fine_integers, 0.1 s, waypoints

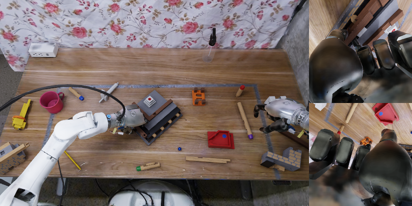R 468 -383 272, -3 26 -96, -99 -11 0, 40, tips 0 -147 240, -1 -199 241, 9 -150 145, 31 -152 139, 49 -153 126. L 519 71 73, 6 -4 -100, 71 -70 8, 12, tips -29 161 222, -30 185 221, -17 159 128, 3 163 122, 21 171 111. Camera 109 -12 1041, 49 1 -87, 2 -100 0
46815,-38287,27178,-21994,19642,2949,4037,-44,-14701,24007,-65,-19896,24149,906,-14958,14495,3063,-15235,13863,4944,-15255,12595,51921,7115,7350,28368,11902,657,1225,-2883,16062,22166,-2995,18471,22135,-1704,15870,12793,311,16256,12222,2057,17093,11079

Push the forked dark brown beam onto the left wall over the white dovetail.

46788,-38344,27161,-22016,19706,2931,3973,-44,-14701,24007,-71,-19916,24152,907,-14956,14497,3063,-15235,13863,4944,-15255,12595,51875,6944,7366,28365,11925,584,0,-2887,16049,22173,-2990,18459,22129,-1704,15870,12793,311,16255,12222,2057,17093,11079
